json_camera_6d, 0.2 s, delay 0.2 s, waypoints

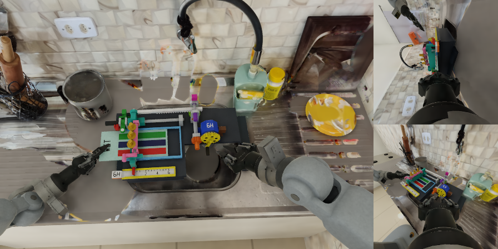R 102 73 846, -49 -15 86, 76 -57 33, 26. L -264 73 963, 74 -59 33, -2 46 89, 4. Camera 952, 0 -48 -88
{"right": {"position": [0.102, 0.073, 0.846], "rotation": [-0.438, -0.810, -0.390, 0.757, -0.566, 0.327], "gripper": 0.026}, "left": {"position": [-0.264, 0.073, 0.963], "rotation": [0.677, 0.658, -0.329, -0.018, 0.462, 0.887], "gripper": 0.004}}

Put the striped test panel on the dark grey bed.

{"right": {"position": [0.103, 0.073, 0.846], "rotation": [-0.432, -0.814, -0.388, 0.759, -0.560, 0.331], "gripper": 0.026}, "left": {"position": [-0.252, 0.074, 0.963], "rotation": [0.672, 0.662, -0.334, -0.016, 0.463, 0.886], "gripper": 0.000}}
